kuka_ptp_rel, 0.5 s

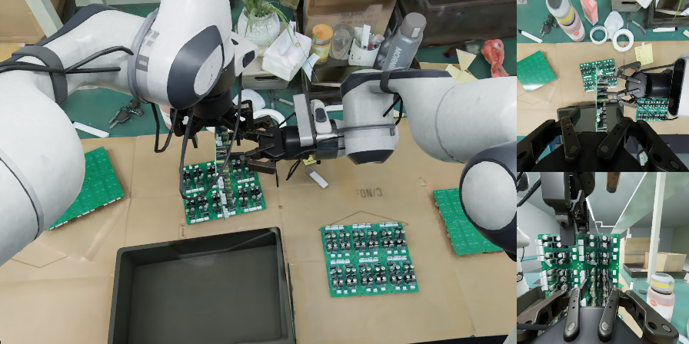R joints -12 32 22 -116 89 104 -148, 549 35 230, 1 100 0, 100 -1 0, 48. L joints -4 2 -22 -111 -1 112 -26, 505 58 313, -2 -2 -100, 0 -100 2, 78. Camera 68 10 948, 50 -4 -87, -7 -100 0

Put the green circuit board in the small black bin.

R: GRIP(8.0)
L: PTP_REL {A1 -0.21, A2 0.03, A3 0.15, A4 0.03, A5 0.10, A6 0.02, A7 -0.12}
L: GRIP(77.5)
